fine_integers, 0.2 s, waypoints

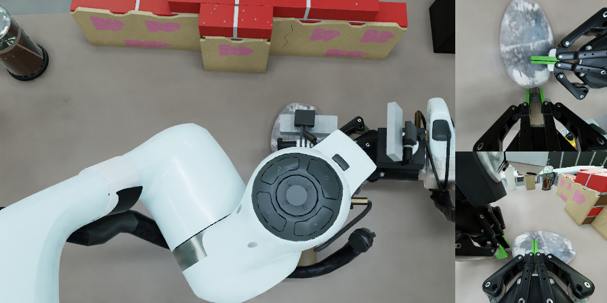R 457 -137 40, 19 91 -37, 98 -20 -1, 0. L 380 -119 34, 11 -21 -97, -10 -98 20, 23. Camera 300 5 650, 27 0 -96, -5 -100 -1
45698,-13667,3971,-16608,-13415,-11173,0,38000,-11921,3417,29302,-1257,1778,2276

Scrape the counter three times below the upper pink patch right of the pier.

46516,-13876,3173,-16647,-13475,-10964,43,39499,-11819,3414,29357,-1256,1834,16
